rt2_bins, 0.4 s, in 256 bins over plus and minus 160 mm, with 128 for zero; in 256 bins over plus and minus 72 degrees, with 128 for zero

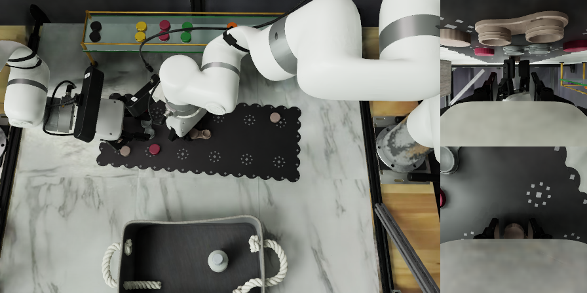R 47 3 21, 0 0 -100, 76 -65 0, 37. L 41 113 52, -1 -94 -35, 100 -1 0, 45. Camera -340 -81 978, 34 1 -94, 1 -100 -1

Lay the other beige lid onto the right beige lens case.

0 132 110 145 128 128 116 140 128 128 128 128 128 128 124
